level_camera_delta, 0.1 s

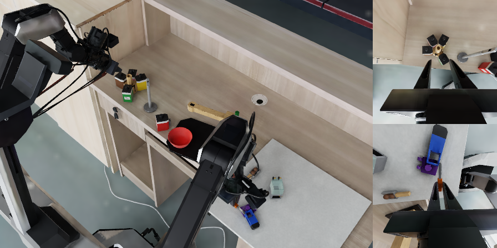R 148 1028 578, 10 98 -14, -74 -2 -67, 9. L -262 911 1073, 40 74 53, 80 -1 -59, 39. Camera 1073, 0 75 66, 100 0 0

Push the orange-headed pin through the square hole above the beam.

R494497504501480499491 L500500500500500500501
